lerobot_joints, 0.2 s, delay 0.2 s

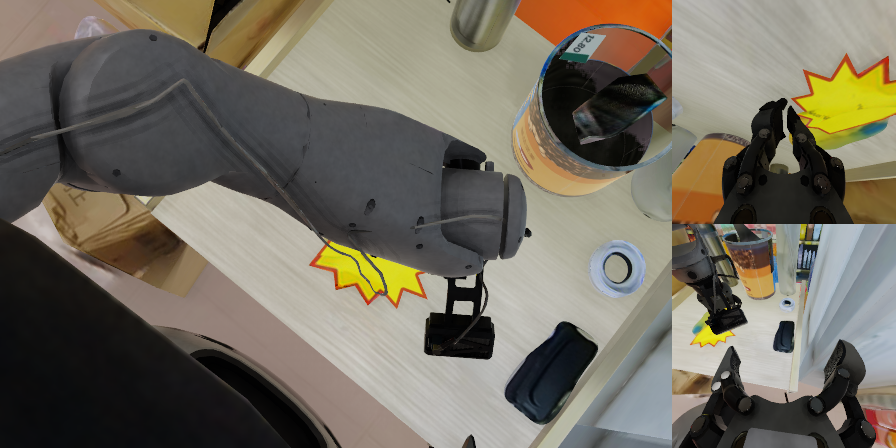R joints -138 -67 85 -113 -76 7 -21, 252 -244 143, 96 14 -26, 15 -99 2, 121. L joints 15 -103 35 -44 76 -47 -8, 385 -54 15, 4 -6 -100, -58 81 -7, 0. Camera 210 -40 1023, 12 10 -99, 63 -78 0
{"right_j1.pos": -138.0, "right_j2.pos": -67.0, "right_j3.pos": 85.2, "right_j4.pos": -113.4, "right_j5.pos": -76.4, "right_j6.pos": 7.4, "right_j7.pos": -21.0, "right_grip.pos": 100, "left_j1.pos": 15.3, "left_j2.pos": -102.9, "left_j3.pos": 34.6, "left_j4.pos": -43.6, "left_j5.pos": 76.1, "left_j6.pos": -46.9, "left_j7.pos": -8.4, "left_grip.pos": 0}

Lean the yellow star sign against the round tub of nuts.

{"right_j1.pos": -138.0, "right_j2.pos": -67.0, "right_j3.pos": 85.2, "right_j4.pos": -113.4, "right_j5.pos": -76.4, "right_j6.pos": 7.4, "right_j7.pos": -21.0, "right_grip.pos": 100, "left_j1.pos": 14.5, "left_j2.pos": -103.9, "left_j3.pos": 37.6, "left_j4.pos": -43.1, "left_j5.pos": 73.7, "left_j6.pos": -45.8, "left_j7.pos": -7.5, "left_grip.pos": 0}
